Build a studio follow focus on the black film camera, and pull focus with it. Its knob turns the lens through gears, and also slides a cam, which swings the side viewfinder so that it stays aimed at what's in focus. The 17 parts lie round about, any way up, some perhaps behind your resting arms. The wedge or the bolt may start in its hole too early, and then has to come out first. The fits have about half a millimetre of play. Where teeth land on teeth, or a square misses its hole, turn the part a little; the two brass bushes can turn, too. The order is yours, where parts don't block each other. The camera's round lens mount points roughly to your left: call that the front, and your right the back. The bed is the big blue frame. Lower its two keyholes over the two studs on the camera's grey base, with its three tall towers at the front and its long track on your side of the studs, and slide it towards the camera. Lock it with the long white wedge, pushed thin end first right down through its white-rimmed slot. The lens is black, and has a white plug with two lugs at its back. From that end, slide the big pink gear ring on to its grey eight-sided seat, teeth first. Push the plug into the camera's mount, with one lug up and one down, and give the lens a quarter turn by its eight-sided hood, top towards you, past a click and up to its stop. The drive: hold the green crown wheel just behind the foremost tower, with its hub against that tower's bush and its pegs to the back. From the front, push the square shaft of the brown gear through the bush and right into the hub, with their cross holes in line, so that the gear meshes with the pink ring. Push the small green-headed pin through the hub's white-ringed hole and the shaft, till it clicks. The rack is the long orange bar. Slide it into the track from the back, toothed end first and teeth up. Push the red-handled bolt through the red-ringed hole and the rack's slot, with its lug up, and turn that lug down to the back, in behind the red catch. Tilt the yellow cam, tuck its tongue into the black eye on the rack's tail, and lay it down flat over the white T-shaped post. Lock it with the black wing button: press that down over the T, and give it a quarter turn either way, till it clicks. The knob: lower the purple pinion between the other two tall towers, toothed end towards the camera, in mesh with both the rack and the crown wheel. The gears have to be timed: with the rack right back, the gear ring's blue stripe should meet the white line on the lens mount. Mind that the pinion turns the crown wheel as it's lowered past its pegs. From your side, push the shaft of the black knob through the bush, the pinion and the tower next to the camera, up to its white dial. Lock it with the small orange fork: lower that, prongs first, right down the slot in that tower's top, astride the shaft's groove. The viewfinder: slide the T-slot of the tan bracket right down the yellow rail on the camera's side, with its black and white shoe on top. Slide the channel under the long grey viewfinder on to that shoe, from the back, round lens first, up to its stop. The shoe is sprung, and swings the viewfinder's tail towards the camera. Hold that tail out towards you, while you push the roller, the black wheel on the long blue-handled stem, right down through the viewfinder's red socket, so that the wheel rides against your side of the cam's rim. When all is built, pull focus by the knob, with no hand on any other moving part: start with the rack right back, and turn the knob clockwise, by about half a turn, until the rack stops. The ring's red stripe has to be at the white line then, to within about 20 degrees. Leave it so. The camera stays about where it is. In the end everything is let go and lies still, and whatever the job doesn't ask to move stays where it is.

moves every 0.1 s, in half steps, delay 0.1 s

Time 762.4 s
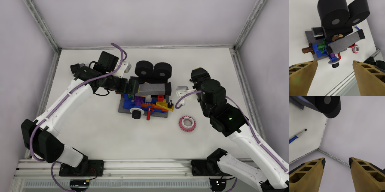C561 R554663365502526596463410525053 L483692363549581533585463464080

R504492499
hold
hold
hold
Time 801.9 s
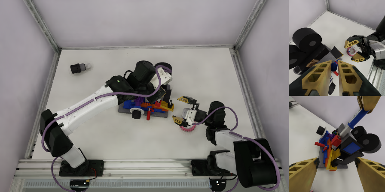C561 R535710352416520550528437573079 L517687359560569541556500417015

L508532505
L508530505
L508524505
L506522506
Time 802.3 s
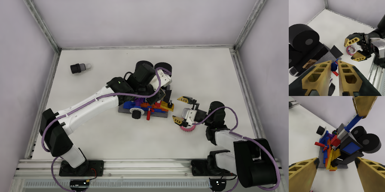C561 R535710352416520550528437573079 L517691359561569539555499416015

L503528501
L499530498499500503490
L499524496
L503508501
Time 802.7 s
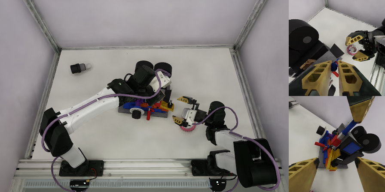C561 R535710352416520550528437573079 L517694360561570539555498416015

L503508501
L503508501
L503508501
L503508501
L503506501
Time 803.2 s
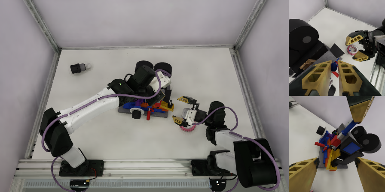C561 R535710352416520550528437573079 L517695360561570539555498416015

hold
hold
hold
hold
